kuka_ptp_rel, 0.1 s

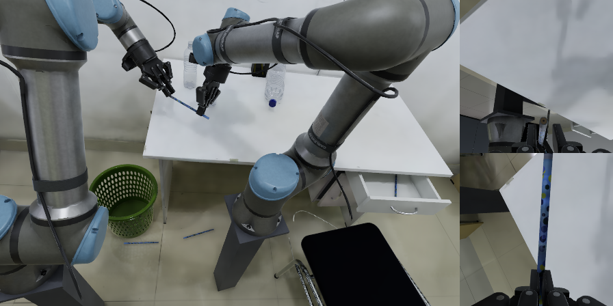R joints -71 -86 -125 -73 118 -25, 335 -195 860, -32 38 -87, 56 -66 -50, 6. L joints -103 -119 -85 -103 52 -40, 436 -107 870, -58 -49 -65, 64 -77 0, 18. Camera -332 0 1478, 58 -29 -76, -28 -95 15

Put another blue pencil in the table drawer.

R: PTP_REL {A1 -0.02, A2 0.28, A3 0.16, A4 -0.37, A5 0.03, A6 0.03}
R: GRIP(0.0)
L: PTP_REL {A1 0.22, A2 0.07, A3 0.59, A4 -0.80, A5 0.13, A6 0.22}
L: GRIP(17.6)
